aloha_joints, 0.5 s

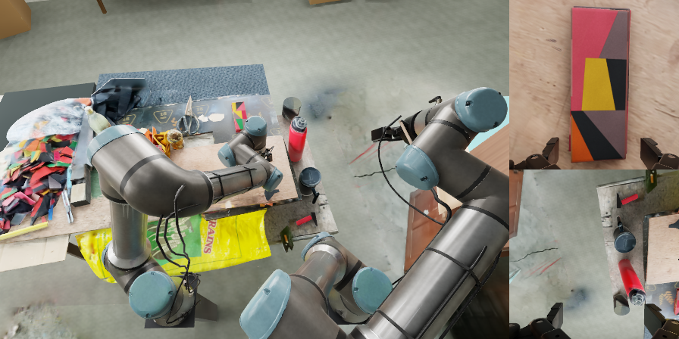R joints 44 -127 111 -94 -71 -41, 371 -366 424, 46 0 -89, 1 100 1, 87. L joints 46 -65 109 -133 -90 109, 496 12 28, -1 0 -100, 46 -89 -1, 87. Camera -83 24 1046, 50 -1 -86, -2 -100 0
[0.803, -1.142, 1.897, -2.317, -1.571, 1.904, 0.99, 0.775, -2.208, 1.932, -1.643, -1.233, -0.714, 1.00]

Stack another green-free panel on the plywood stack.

[0.803, -1.135, 1.900, -2.327, -1.571, 1.904, 0.96, 0.775, -2.208, 1.932, -1.643, -1.233, -0.714, 1.00]
